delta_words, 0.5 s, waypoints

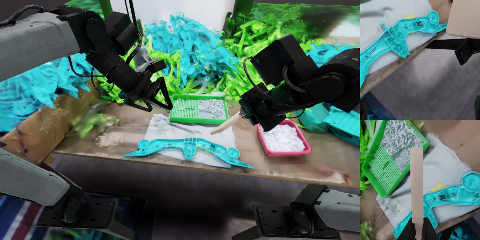R 177 348 314, -17 85 50, 54 51 -67, 9. L -66 320 319, 61 78 -10, 65 -58 -50, 97. Camera 553, -1 76 64, 100 1 0

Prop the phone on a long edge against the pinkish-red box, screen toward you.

R right 67 down 20 near 29 tipnear 14 cw 11 tipright 5 close 9 L left 12 down 13 near 1 tipnear 2 ccw 1 tipleft 4 open 1
